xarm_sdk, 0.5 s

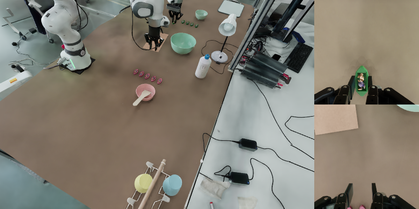R 430 -240 133, 0 0 -100, 100 2 0, 37. L 358 329 35, -2 0 -100, -100 0 2, 25. Camera 861 -1142 883, -21 53 -82, 89 45 6
right.set_servo_cartesian([429.8, -240.3, 132.6, -179.9, 0.2, 91.1])
right.set_gripper_position(358)
left.set_servo_cartesian([357.8, 328.8, 35.2, 178.8, 0.1, -89.7])
left.set_gripper_position(243)

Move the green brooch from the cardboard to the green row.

right.set_gripper_position(357)
left.set_servo_cartesian([366.9, 409.6, 43.4, 179.9, 0.1, -88.8])
left.set_gripper_position(0)
